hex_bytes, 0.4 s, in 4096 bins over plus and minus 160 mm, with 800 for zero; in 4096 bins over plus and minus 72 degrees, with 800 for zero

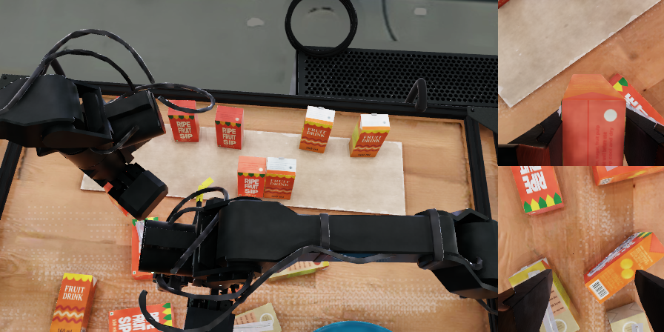R -49 717 157, -22 97 7, 13 -4 99, 56. L -191 710 305, 8 99 10, 77 0 -64, 29. Camera 848, 1 91 42, 100 -1 0

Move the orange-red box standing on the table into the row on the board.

7E92A58FC84486F8254AAC35A3E8BB75A817C05D38
